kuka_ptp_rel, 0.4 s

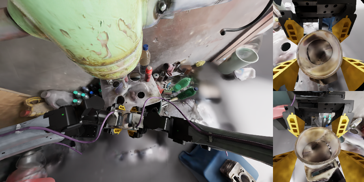R joints 76 83 34 17 -8 -6, 72 30 112, 7 85 -51, 100 -7 2, 92. L joints -60 60 30 -18 27 25, 78 81 113, -8 -75 -66, -99 10 1, 92. Camera 64 -13 569, 37 4 -93, 4 -100 -3

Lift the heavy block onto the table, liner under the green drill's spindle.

R: PTP_REL {A1 -8.79, A2 3.32, A3 3.10, A4 0.88, A5 -9.57, A6 -5.20}
R: GRIP(60.0)
L: PTP_REL {A1 8.07, A2 4.52, A3 2.58, A4 1.37, A5 4.52, A6 4.40}
L: GRIP(60.2)
